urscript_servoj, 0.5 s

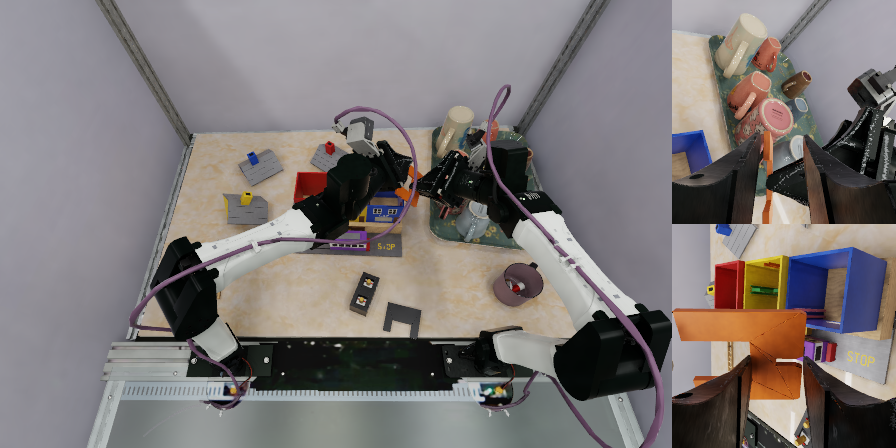R joints 9 72 60 -21 -27 42, 342 -150 236, 66 58 -47, 3 -65 -76, 37. L joints -52 96 77 15 -18 -39, 362 -100 307, 83 -56 -6, -41 -68 61, 30. Camera -110 21 863, 50 3 -87, 0 -100 -3
servoj([0.1604, 1.2557, 1.0427, -0.3641, -0.4795, 0.7279]) # right
rq_move(149) # right
servoj([-0.9155, 1.6821, 1.3386, 0.2683, -0.3092, -0.6721]) # left
rq_move(169) # left

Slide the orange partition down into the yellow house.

servoj([0.1601, 1.2518, 1.0440, -0.3715, -0.4798, 0.7277]) # right
rq_move(255) # right
servoj([-0.9151, 1.7244, 1.3453, 0.2442, -0.2969, -0.6580]) # left
